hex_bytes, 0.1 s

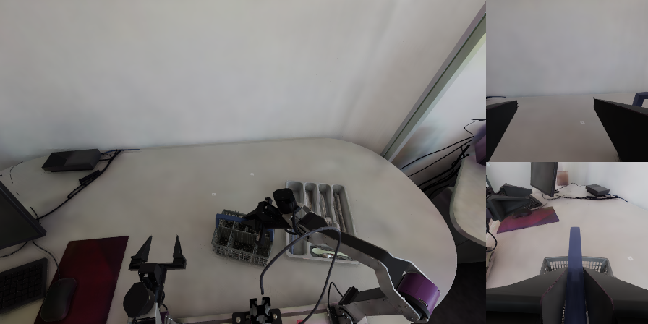R -7 691 337, -84 50 22, 25 1 97, 16. L -269 683 271, -3 -3 100, 100 2 3, 87. Camera 906, -1 75 66, 100 2 0

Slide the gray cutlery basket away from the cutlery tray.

8377D684D7BF7F8828FFF800800800800800800000
